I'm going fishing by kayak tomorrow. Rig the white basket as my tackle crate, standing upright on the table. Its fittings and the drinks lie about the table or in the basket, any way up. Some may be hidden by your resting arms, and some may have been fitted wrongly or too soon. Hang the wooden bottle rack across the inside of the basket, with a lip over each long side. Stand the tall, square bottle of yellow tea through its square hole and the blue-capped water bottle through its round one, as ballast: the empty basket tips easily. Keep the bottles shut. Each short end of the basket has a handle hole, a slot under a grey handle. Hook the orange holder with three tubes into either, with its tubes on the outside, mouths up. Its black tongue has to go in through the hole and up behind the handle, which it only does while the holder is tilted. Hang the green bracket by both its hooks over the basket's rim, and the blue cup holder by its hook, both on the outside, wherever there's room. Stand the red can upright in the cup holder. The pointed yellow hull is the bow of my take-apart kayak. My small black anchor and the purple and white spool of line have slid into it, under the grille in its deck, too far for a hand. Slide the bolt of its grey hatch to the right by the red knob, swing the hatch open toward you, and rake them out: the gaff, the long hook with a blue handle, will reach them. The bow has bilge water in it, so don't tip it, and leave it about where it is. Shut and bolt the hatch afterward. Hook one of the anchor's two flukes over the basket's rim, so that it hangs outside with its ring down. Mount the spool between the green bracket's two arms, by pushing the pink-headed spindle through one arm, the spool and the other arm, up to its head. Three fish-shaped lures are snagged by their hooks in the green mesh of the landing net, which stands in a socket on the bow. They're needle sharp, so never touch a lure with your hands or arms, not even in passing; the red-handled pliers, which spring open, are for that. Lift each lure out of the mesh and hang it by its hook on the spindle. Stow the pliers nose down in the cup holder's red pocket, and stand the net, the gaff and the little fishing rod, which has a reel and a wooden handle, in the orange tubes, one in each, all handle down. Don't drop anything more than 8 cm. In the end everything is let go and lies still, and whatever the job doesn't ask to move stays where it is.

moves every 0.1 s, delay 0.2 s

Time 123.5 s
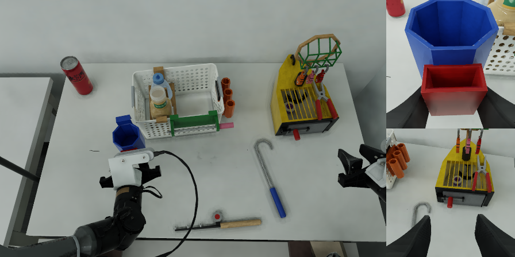C564 R581649306486557581598500517041 L459682318488552585599496516042

L522510509497507503490
L517511506498507503490
L515512505499507503490
L513513504499506503490
L514513504499507502490
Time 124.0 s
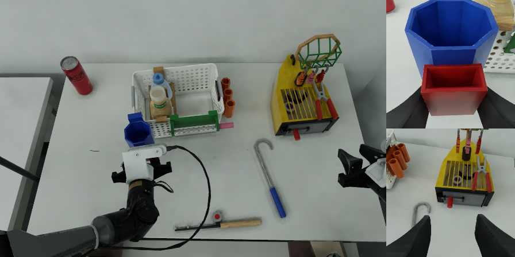C564 R581649306486557581598500517041 L463685321488554583599498516042

L514513504499507502490
L513510504500507502490
L511508503500507502490
L510506502499507502490
L510505501499507503490
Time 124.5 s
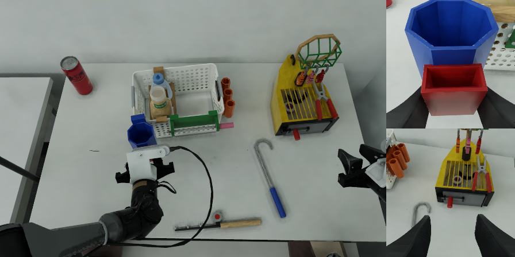C564 R581649306486557581598500517041 L465687321488554584599498516042

L509506501499507503490
L509505501499507503490
L507505501499505503490
L504503500499503502490
L501502500
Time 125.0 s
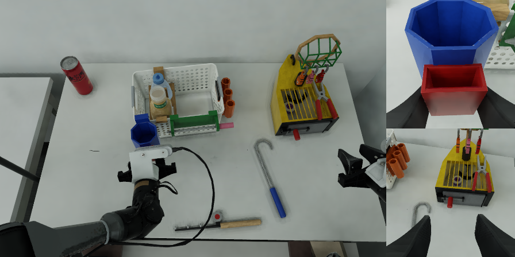C564 R581649306486557581598500517041 L467688322491554584599499511042

hold
hold
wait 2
L499503503501501500490
L498506507
L499509506
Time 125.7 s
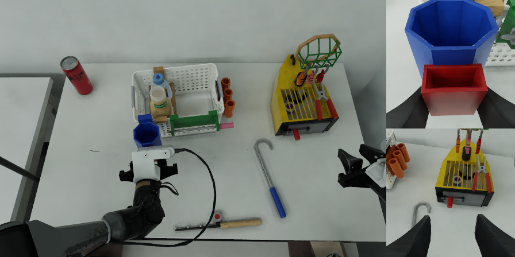C564 R581649306486557581598500517041 L467689322492554584600500510042

L500510504
L500510502502499499490
L499509501
L498506500502499498490
L497503501503498498490
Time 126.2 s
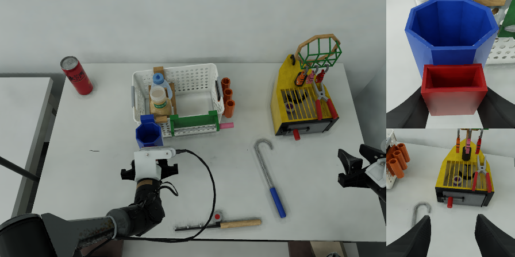C564 R581649306486557581598500517041 L467694324493554584600501507042

L496503501504498499490
L496504502505497499490
L496503502505497499490
L496501501504497499490
L496500500503497499490
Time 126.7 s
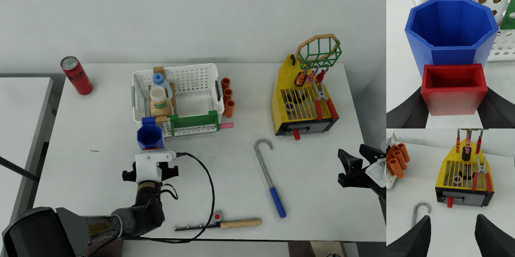C564 R581649306486557581598500517041 L467696324494552585600501507042

L496499500
L496499500
L496499500
L495499500
L496499500
